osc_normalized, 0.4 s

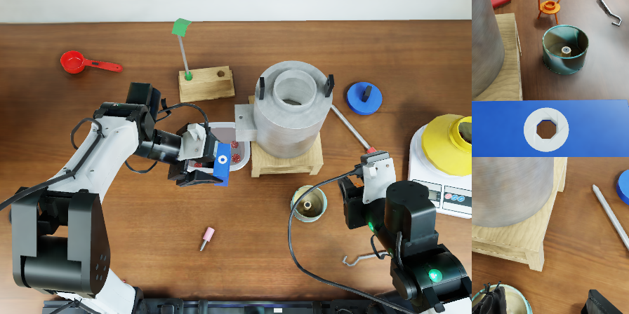R 248 -179 180, 77 21 -61, 27 -96 0, 33. L 288 76 158, -9 -85 -51, -99 10 1, 67. Camera 30 33 898, 35 1 -94, 1 -100 -1

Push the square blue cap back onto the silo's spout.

[0.000, 0.003, -0.001, 0.000, 0.000, 0.000, 0.29, 0.251, 0.118, 0.005, 0.030, 0.026, 0.115, 0.44]
